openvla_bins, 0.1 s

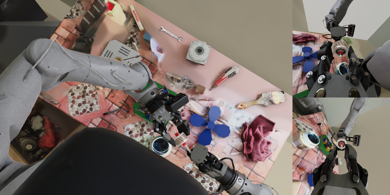R 142 172 894, -82 -57 -2, 27 -35 -90, 23. L 105 130 901, 60 79 -12, -75 50 -43, 45. Camera 1078, 0 -15 -99

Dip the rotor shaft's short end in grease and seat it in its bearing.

126 127 128 128 128 128 51 128 128 128 128 128 128 0
